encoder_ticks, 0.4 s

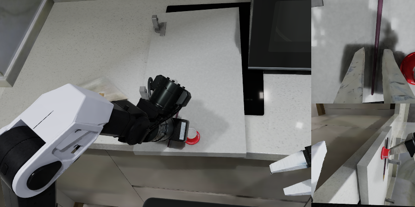R joints 17 125 -40 -8 69 -156, 233 -88 57, -20 92 -35, 9 37 93, 100. L joints -33 118 -55 0 9 -24, 353 153 41, 49 -7 -87, -14 -99 0, 20. Camera -13 12 696, 54 24 -81, 14 -97 -19
2243,3471,1595,1957,2836,271,100,1673,3390,1425,2043,2147,1773,20

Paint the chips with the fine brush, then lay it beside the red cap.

2243,3471,1595,1957,2836,271,101,1674,3353,1389,2118,2147,1775,22
